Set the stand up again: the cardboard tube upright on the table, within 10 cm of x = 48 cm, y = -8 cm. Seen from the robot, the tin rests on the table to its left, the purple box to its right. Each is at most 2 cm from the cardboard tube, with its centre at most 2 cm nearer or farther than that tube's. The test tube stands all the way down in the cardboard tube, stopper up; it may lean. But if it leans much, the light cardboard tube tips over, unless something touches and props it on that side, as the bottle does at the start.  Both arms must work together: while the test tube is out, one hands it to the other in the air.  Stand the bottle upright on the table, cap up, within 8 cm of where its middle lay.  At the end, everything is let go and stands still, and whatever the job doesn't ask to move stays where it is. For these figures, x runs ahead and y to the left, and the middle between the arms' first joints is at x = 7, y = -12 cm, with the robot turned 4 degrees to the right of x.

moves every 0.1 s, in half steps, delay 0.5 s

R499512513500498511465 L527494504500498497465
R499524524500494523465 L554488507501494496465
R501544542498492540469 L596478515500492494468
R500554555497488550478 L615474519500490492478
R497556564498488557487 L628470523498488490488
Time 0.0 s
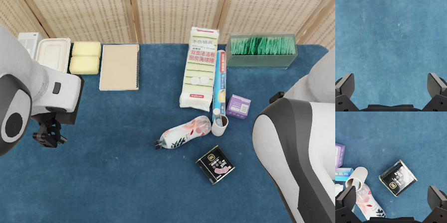C568 R563643289499600498492497400085e558556174 L443643298501600500491500400085e432557180

R498554565500488555500 L625470520498486490500
R496552562500488555500 L626470522498488490500
R497552564497486555500 L628470523500488489500
R500552564498486554500 L628470523500488489500
R501550562498488551500 L626472522500488489500
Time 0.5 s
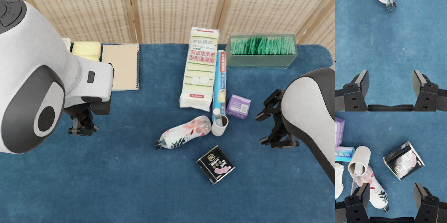C568 R563652297468595495501495400052e564552189 L464638301507600501498502400051e432555184

R501536545499492538500 L623472519498488490500
R503524534501494528500 L619472520500488492500
R502504516502498513500 L591478518500490494500
R500498506 L565486513500494494500
L524496507
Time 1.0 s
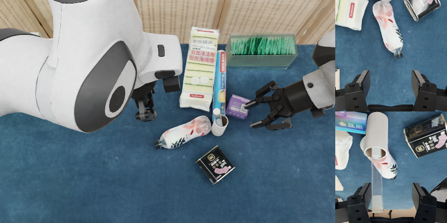C568 R562667312428568488514497401050e567553229 L497630306517599503509501400049e436552196

L509498503
hold
hold
hold
hold
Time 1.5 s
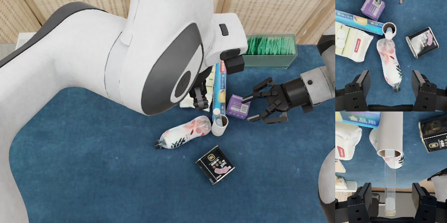C568 R562671318418555485518500402050e568561248 L521624309523597504517500401049e441550207

R480510498
R463520495
R435534493500502497500
R425540492
R432538490
R446536493
R469526498
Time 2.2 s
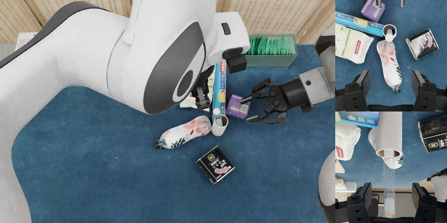C568 R560673317418555485518500402050e567560247 L521624310523597504517500402049e441550207

R474520498
R486508500500500500460
R496502501501502501460
R501500504501502501460
R501500501501500501464
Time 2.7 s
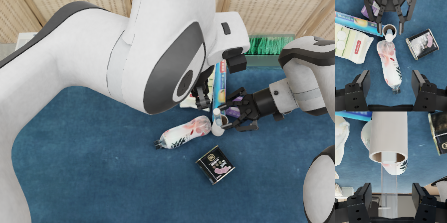C568 R544682314419556485517499402050e563560247 L521624310523597504517500402049e441550207

R500500500500500500473
R500500500500500500479
R500500500500500500479
R500500500500500500479
R494476500
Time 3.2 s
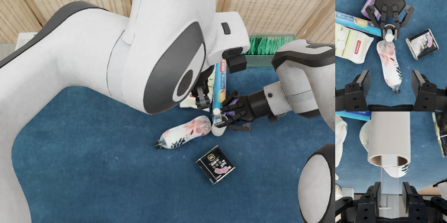C568 R542684314419556486517500401024e562560248 L521624310523597504517500402049e441550207

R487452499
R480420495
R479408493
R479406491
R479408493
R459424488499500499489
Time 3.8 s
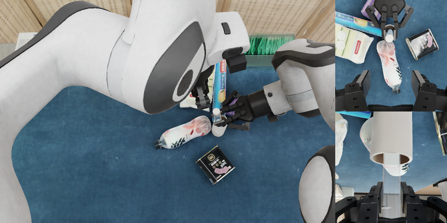C568 R541682315418556486517500401021e562559246 L521624310523597504517500402049e441550208

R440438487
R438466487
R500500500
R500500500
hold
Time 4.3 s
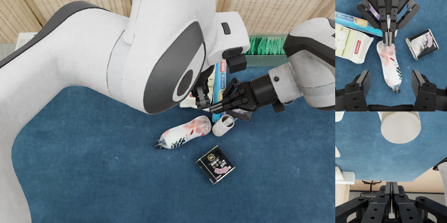C568 R535658314418556486517500401002e564552229 L521624310523597504517500402049e441550208

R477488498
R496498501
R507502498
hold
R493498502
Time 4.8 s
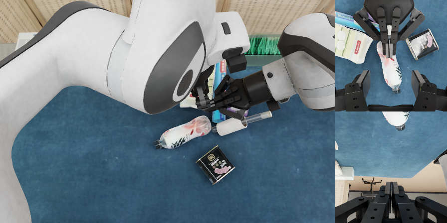C568 R528652312419556486517499401002e564551222 L521624310523597504517500402049e441550208

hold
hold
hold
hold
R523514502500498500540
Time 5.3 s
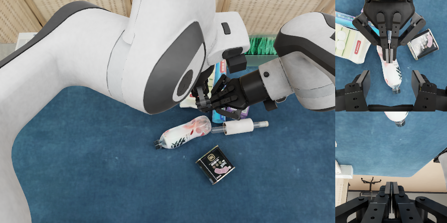C568 R526651312419556485517499401002e564551221 L521624310523597504517500402049e441550208

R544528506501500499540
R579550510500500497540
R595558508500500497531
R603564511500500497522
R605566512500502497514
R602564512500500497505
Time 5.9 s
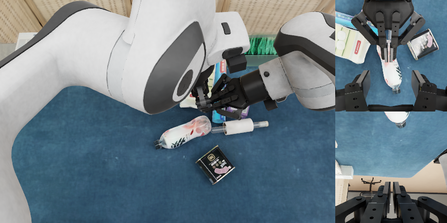C568 R529653312419557486517500401010e564551223 L521624310523597504517500402049e441550208

R602564512501500499500
R605564512
R605566512499502499500
R604564514
R604564514500500497500
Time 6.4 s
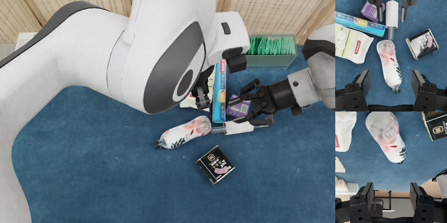C568 R554669315420559488514499401045e566556238 L521624310523597504517500402049e441550208

R599562512501500499500
R598558511501500499500
R571542510
R550530512500500500500
R517512505
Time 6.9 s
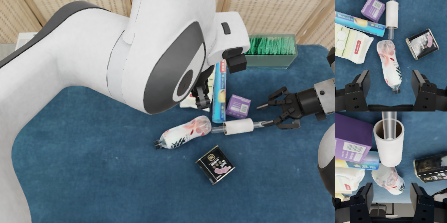C568 R582687318421561490512499401046e574568257 L521624310523597504517500402049e441550208

R504502501
R497496500
hold
hold
hold
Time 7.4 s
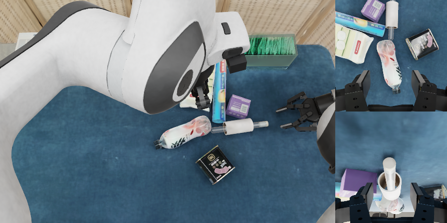C568 R601699320422562491511500401046e583581267 L521624310523597504517500402049e441550208

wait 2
R480518498
R460536498500496500500
R442552500
R439556500
R455542498
R470528496
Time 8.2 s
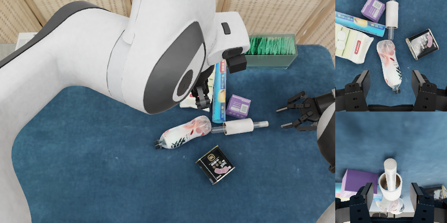C568 R601700321422562491511500401046e583581267 L521624310523597504517500402049e441550208

R490510502501500499460
R499504501501500499460
R501500501501500499460
R503500500500500500468
R501500501500500500477
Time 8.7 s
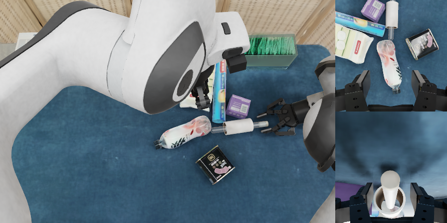C568 R588711319422562489513499401046e580583270 L521624310523597504517500402049e441550208

R501502501500500500479
R500502500500500500479
R501484499503500489479
R501466499502500477490
R497440494506498462490 L497508503501502490500
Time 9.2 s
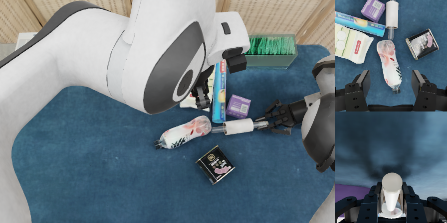C568 R587711320422562490513500401021e578581268 L521624310523597504517500402049e441550208

R491430492510498455490 L496514504501504479500
R490432485515498450490 L490528504504506462500
R487434482517496453490 L492534500506510453500
R480436483522492454490 L492538503507512446500
R476436485526490453490 L493536504505512446500
R466442484526486453490 L493532507506510448500
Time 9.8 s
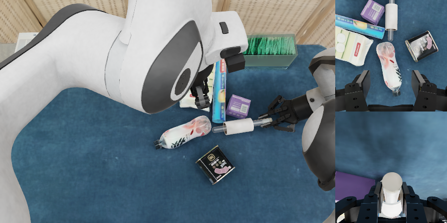C568 R587703320436576492514501401021e572571260 L521625310527596504516499401049e440550207

R460450484526482453490 L494530506506510450500
R457456487526480456490 L496524504504508462500
R453458488526478456490 L497516503502506474500
R450464485523476456490 L500504503503502489500
R447468488522474454490
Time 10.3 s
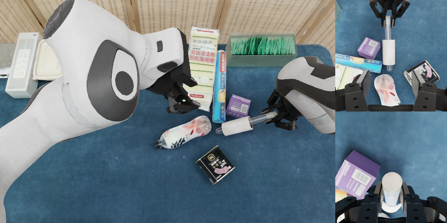C568 R583686318474596507525513404021e565553229 L519633312566575503506498400049e434550206

R440474490520474456490
R442474491520474456490
R442482491516472457490
R443488493513474457490
R457494495509482467490
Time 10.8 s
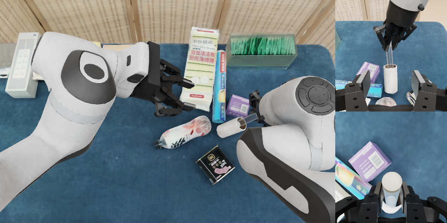C568 R569675315510596527552518417021e564549205 L518637313583556500501500400049e433549212

R469492498507486476490
R489494500501494490490
R497496503
hold
hold
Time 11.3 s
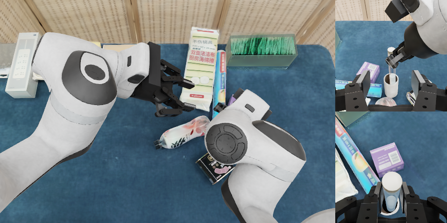C568 R553670312535582546576504435021e552550196 L518637313583556501501500400049e433549212

hold
R500474500500494500490
R500448500500488500490
R499414499501484501490
R498406493500480500490
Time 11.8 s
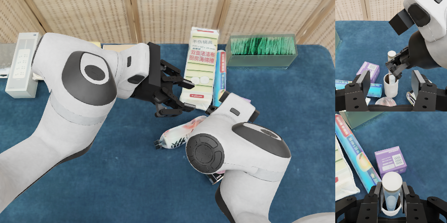C568 R551669312539578548579499439021e550551194 L518637313583556501501500400049e433549212

R497404494500480500490
R496406496499480501490
R469430495499482516490
R445448497501482531490
R442472497499484530490
R455480498499490524490
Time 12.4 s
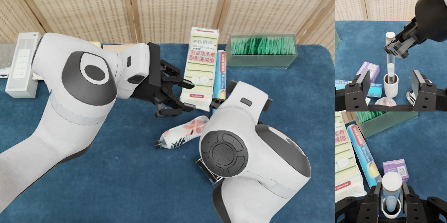C568 R551649312531578555587499451021e558555178 L518637313583556501501500400049e433549212

R476490499500496511490
R490496499
Re510502498
Re510502498
hold
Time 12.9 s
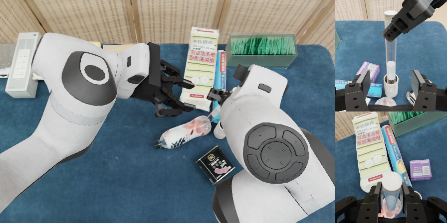C568 R540636312508582557592517464021e571559170 L518637313583556501501500400049e433549212

hold
hold
hold
hold
L518512501
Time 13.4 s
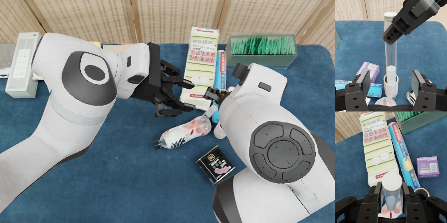C568 R539636312506582558592518464021e574559170 L518637313583556501501500400049e433549212

L535524501
L561542503
L572550506499500499500
L569546506
L560540507
L541524506
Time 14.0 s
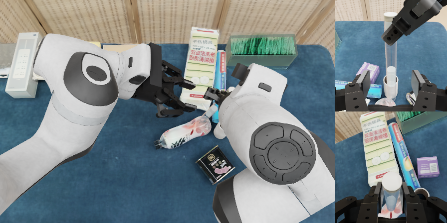C568 R539636312506581558592518464021e574559170 L520639312583556501501500400049e433549213

L530518504
L513510504501500499460
L504502504501500499460
L500500503500500500460
L501500501500500500464
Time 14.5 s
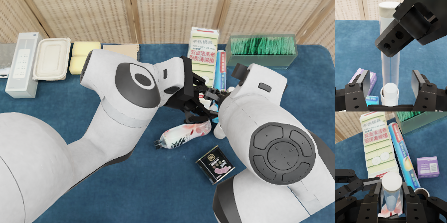C568 R539636312506581558592518464021e574559170 L536650312583556500501499400049e441550224

L501500501500502500474
L501500501500502500479
L501500501500500500479
L501500501500500500479
hold
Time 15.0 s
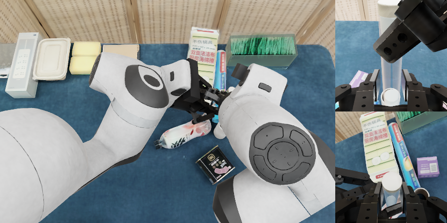C568 R539636312506581558592518464021e574559170 L538651313583555501501499400023e443550227

R500500500500500500521
R500500500500500500521
R500480486500500500521
R498460473500500500513
R496444458500500500505
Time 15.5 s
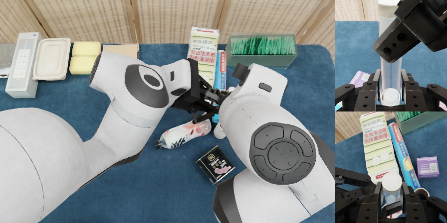C568 R539636312506581558592518464021e574560169 L539651313583555500501500400021e443550227

R493446455
R488484461494510503500 L472500495
R484516468490520502500 L445500494
R474548475486528500500 L405498489
R468554478487532502500 L387498485
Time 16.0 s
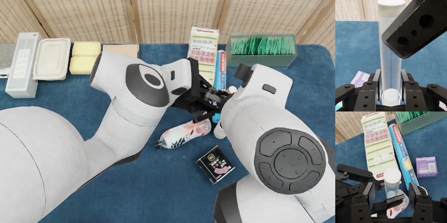C568 R539630308506581558592518465042e577563165 L539651313583555500501500400020e443550227

R456564485487530502518 L374500484
R445570488487526502518e459454560 L372500483
R426580496487526502514e444444587 L374498484
R415582502489528503505 L375498483
R410584505489528503500 L375498483
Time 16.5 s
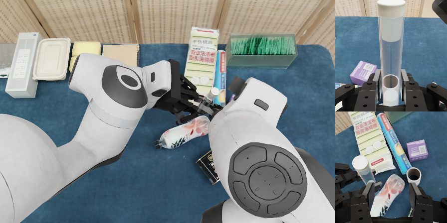C568 R534632299513585551585517450043e578565162 L525652312583556501501500400020e439550222

R412584507487528502500 L375500483
R412584507487528502500 L374500484
R411584506487528502500 L375500485
R417580503489528500500 L375498485
R422576506489526500500 L377498487
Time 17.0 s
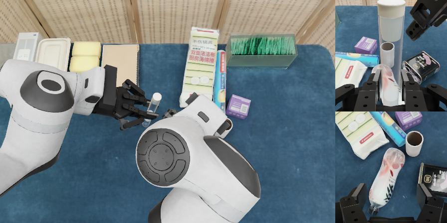C568 R517652295523591536569511429061e565554181 L492652309583556501501500400020e430549211

R441556507492520500500 L381500488
R458542506494514500500 L384502488
R482514505499506501500 L412500490
R492504500 L439500494
L477500498
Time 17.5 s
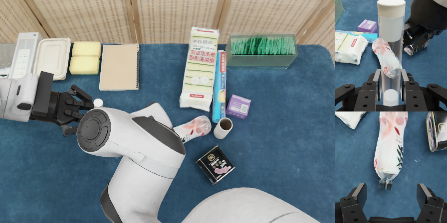C568 R495675295528594518549503413061e548550212 L458652305583556501502500400020e426550207

L494500497
hold
hold
hold
hold
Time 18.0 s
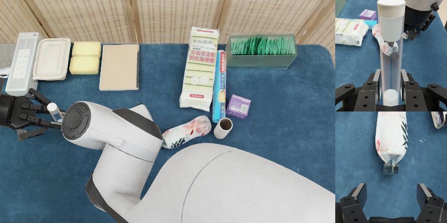C568 R487682296529595513542500409061e543553226 L435652303583556501501500400020e425550212

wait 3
R507524504
R516550507
R524584512
R527598518
R524590518
R520578517
R513552512
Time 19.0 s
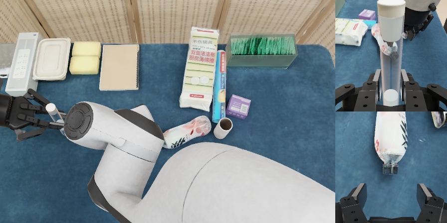C568 R488684296529595512541499409061e543554228 L435652303583555500501500400020e424550213

R510538510
R503516506501500499460
R499504504501500499460
R497498503501500499460
R501498501501500499460
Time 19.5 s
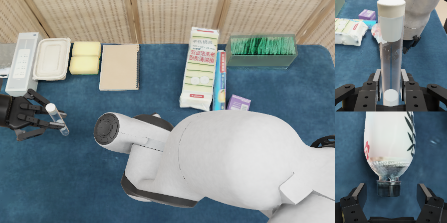C568 R495706299528595512541499409061e540560243 L435652303583555500501500400020e424550213

R501500501501500499462
R501500501501500499471
R501500501501500499472
R501500501500500500472
hold
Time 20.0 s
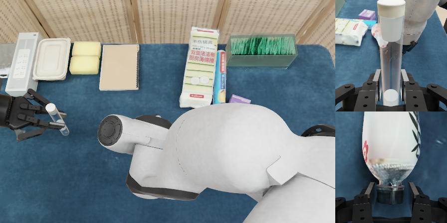C568 R495710299529595512541499409034e539562246 L435652303583555500501500400020e424550213

hold
R501482504496500510490
R501464504492500520490
R504434504484500537490
R503424500480500541490
R501446499486500529490
R500454500486498526490
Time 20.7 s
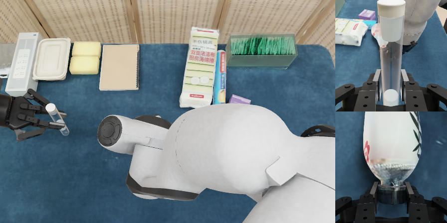C568 R495709300528595512541500409029e540561245 L435652303583555500501500400020e424550213

R494470497489498523490
R509446511485500533490
R506462503491500524490
R506450508485500536490
R512440514481500543490
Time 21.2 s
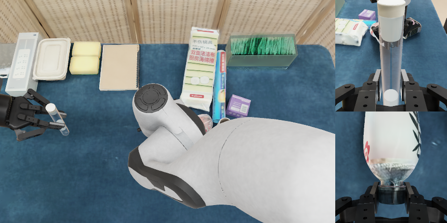C568 R497696302502600500541500409029e548555233 L435652303583555500501500400020e424550213

R523426528476500554490
R530430532477498553490
R527446532478498551490
R529448536478500551490
R533452540477500553490
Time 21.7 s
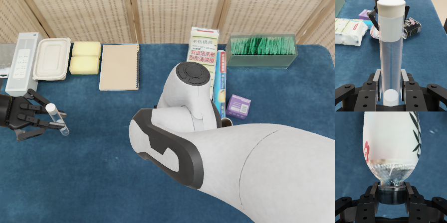C568 R499685304476596489541499409029e551552227 L435652303583555500501500400020e424550213

R538458542477498553490
R535468542480498550490
R533474543481500548490
R523480534485500536490
R517482525489498526490
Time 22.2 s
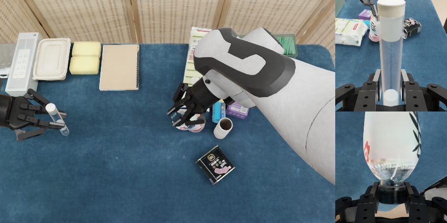C568 R509670312435571471540499409029e559554234 L435652303583555500501500400020e424550213

R503484511497498511490
R496486504
R494490500
R496492499
R494490500
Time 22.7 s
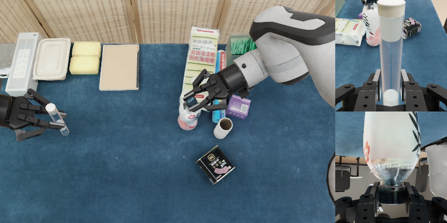C568 R520665321414534461541499409029e573565253 L435652303583555500501500400020e424550213

R496490501
R496492501
hold
hold
hold
hold
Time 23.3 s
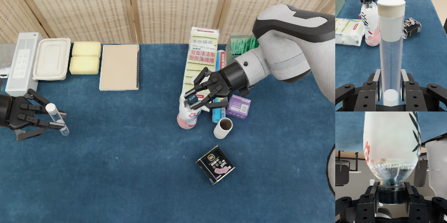C568 R519664322414532461541500409029e574567255 L435652303583555500501500400020e424550213

hold
R500506500
R500512500499500499490
R500518500499500496490
R500520500
R500512500500500497540
R500508500500500497540
R503506500500500497540
R503506500501500499540
R503506500501500499532
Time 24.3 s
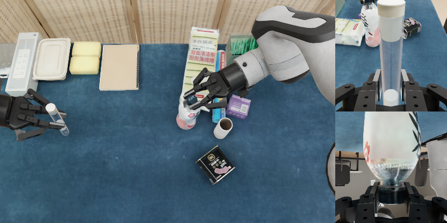C568 R519665322414532461541499409029e574567256 L435652303583555500501500400020e424550213

R501506499501498499523
R501506499501498499514
R500506500501500499506
hold
hold
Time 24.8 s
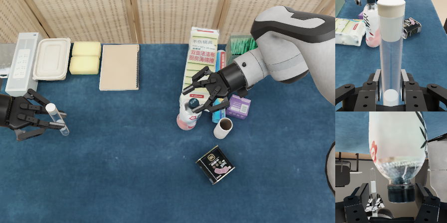C568 R519666322414532461541499409059e574567256 L435652303583555500501500400020e424550213

hold
hold
hold
hold
R523490511
